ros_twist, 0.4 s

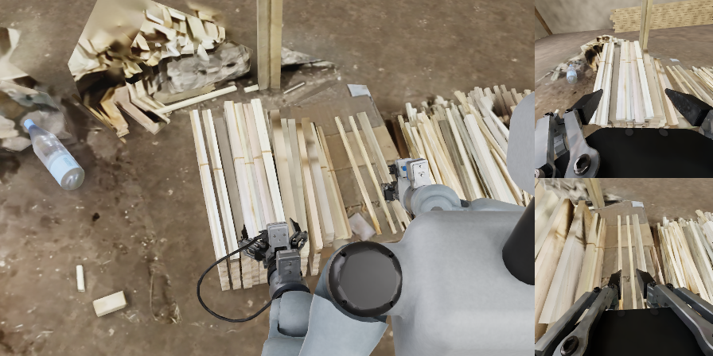R 479 39 218, 65 15 -74, 23 -97 0, 26. L 299 346 347, 89 19 -41, 19 -98 -5, 101. Camera -343 343 1507, 55 0 -84, 0 -100 0

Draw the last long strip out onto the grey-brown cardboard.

finished: true
